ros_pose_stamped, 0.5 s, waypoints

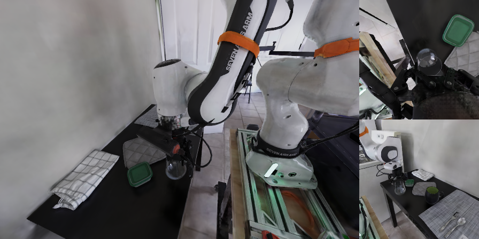R 341 113 92, 1 1 -100, 94 -35 1, 74. Camera 213 416 481, 28 -80 -54, -95 -30 -4
pose: {position: {x: 0.3414, y: 0.1131, z: 0.0919}, orientation: {x: -0.822, y: -0.569, z: -0.007, w: 0.000}}
gripper: {position: 0.0740}

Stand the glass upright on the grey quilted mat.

pose: {position: {x: 0.3503, y: 0.1055, z: 0.1560}, orientation: {x: -0.823, y: -0.568, z: 0.000, w: 0.000}}
gripper: {position: 0.0335}
